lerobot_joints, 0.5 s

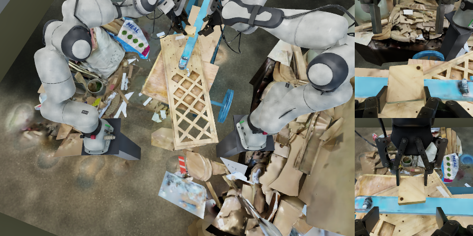R joints 63 -18 -35 -139 33 150 -69, 472 -159 344, 22 60 -77, 94 -34 0, 88. L joints -12 31 -33 -90 -26 127 84, 501 -86 297, -22 -60 -77, -94 34 1, 58. Camera -299 -22 1222, 29 0 -96, -2 -100 -1
{"right_j1.pos": 62.6, "right_j2.pos": -17.9, "right_j3.pos": -34.7, "right_j4.pos": -139.2, "right_j5.pos": 32.8, "right_j6.pos": 149.9, "right_j7.pos": -68.8, "right_grip.pos": 100, "left_j1.pos": -11.9, "left_j2.pos": 30.5, "left_j3.pos": -32.6, "left_j4.pos": -89.8, "left_j5.pos": -25.8, "left_j6.pos": 127.0, "left_j7.pos": 84.2, "left_grip.pos": 66}

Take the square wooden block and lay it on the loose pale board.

{"right_j1.pos": 62.6, "right_j2.pos": -17.9, "right_j3.pos": -34.7, "right_j4.pos": -139.2, "right_j5.pos": 32.8, "right_j6.pos": 149.9, "right_j7.pos": -68.8, "right_grip.pos": 100, "left_j1.pos": -11.3, "left_j2.pos": 31.1, "left_j3.pos": -33.4, "left_j4.pos": -89.3, "left_j5.pos": -25.9, "left_j6.pos": 126.9, "left_j7.pos": 84.6, "left_grip.pos": 21}
